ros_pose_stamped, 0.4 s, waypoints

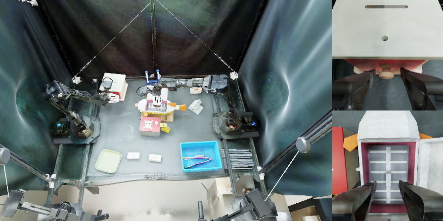R 123 -1 115, 2 17 -99, 99 -11 0, 33. L 238 307 48, 69 -10 -72, -15 -99 -1, 42. Camera -690 -14 1340, 53 -3 -85, -4 -100 1
right_pose: {position: {x: 0.1230, y: -0.0013, z: 0.1151}, orientation: {x: -0.742, y: -0.665, z: -0.063, w: 0.058}}
right_gripper: {position: 0.0328}
left_pose: {position: {x: 0.2375, y: 0.3066, z: 0.0477}, orientation: {x: 0.924, y: -0.071, z: 0.374, w: 0.026}}
left_gripper: {position: 0.0421}

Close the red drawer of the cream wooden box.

right_pose: {position: {x: 0.1240, y: -0.0004, z: 0.1126}, orientation: {x: -0.742, y: -0.665, z: -0.064, w: 0.057}}
right_gripper: {position: 0.0318}
left_pose: {position: {x: 0.2311, y: 0.3090, z: 0.0580}, orientation: {x: 0.922, y: -0.065, z: 0.381, w: 0.025}}
left_gripper: {position: 0.0420}
